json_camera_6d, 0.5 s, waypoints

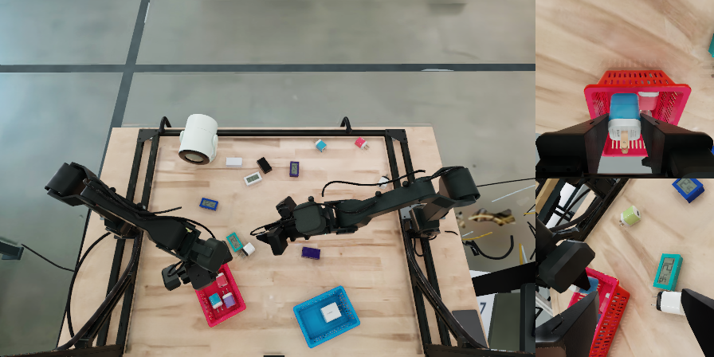R -9 153 896, -86 21 46, 39 -30 87, 54. L -180 280 916, 15 68 72, 89 -41 19, 31. Camera 1027, 0 -43 -91
{"right": {"position": [-0.009, 0.153, 0.896], "rotation": [-0.320, -0.931, -0.177, 0.394, -0.301, 0.868], "gripper": 0.054}, "left": {"position": [-0.180, 0.280, 0.916], "rotation": [-0.423, -0.614, 0.667, 0.893, -0.405, 0.193], "gripper": 0.031}}

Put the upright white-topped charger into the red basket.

{"right": {"position": [-0.009, 0.153, 0.897], "rotation": [-0.322, -0.930, -0.176, 0.394, -0.300, 0.869], "gripper": 0.054}, "left": {"position": [-0.178, 0.299, 0.943], "rotation": [-0.429, -0.613, 0.663, 0.890, -0.411, 0.196], "gripper": 0.044}}
